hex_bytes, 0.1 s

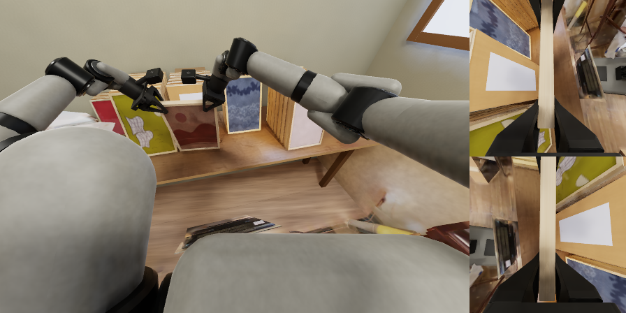R -107 271 522, -50 85 16, -12 -25 96, 19. L -252 270 504, 58 77 27, 12 26 -96, 17. Base. Camera 557, 0 71 70, 100 0 0

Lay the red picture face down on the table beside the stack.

81E7F97CE7FE80A7F3FFF8288037D48097FC80FFFF800800800
